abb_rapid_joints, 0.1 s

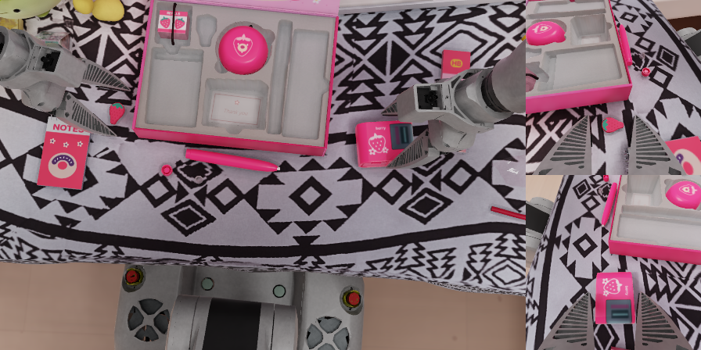R joints 30 -79 -106 -113 20 -15 58, 403 -231 60, -6 37 -93, 99 15 -1, 78. L joints -25 73 110 -89 -28 -11 -55, 416 234 22, -8 -54 -84, -99 15 -1, 70. Base. Camera 130 -47 1084, 18 2 -98, 10 -100 0
T_ROB_R: MoveAbsJ [30.4,-79.3,-106.1,-112.7,19.9,-14.6,57.9], vmax, fine, tool0;
T_ROB_R: g_MoveTo 78.1;
T_ROB_L: MoveAbsJ [-25.1,72.8,110.4,-89.4,-27.8,-11.0,-55.2], vmax, fine, tool0;
T_ROB_L: g_MoveTo 70.4;
Set_base [0.0,0.0,0.0];

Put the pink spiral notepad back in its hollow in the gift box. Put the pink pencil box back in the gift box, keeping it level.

T_ROB_R: MoveAbsJ [31.2,-79.9,-105.9,-113.9,19.9,-15.1,59.0], vmax, fine, tool0;
T_ROB_R: g_MoveTo 80.7;
T_ROB_L: MoveAbsJ [-25.4,73.0,110.4,-89.7,-27.8,-10.8,-55.9], vmax, fine, tool0;
T_ROB_L: g_MoveTo 111.7;
Set_base [-0.2,-0.1,0.0];
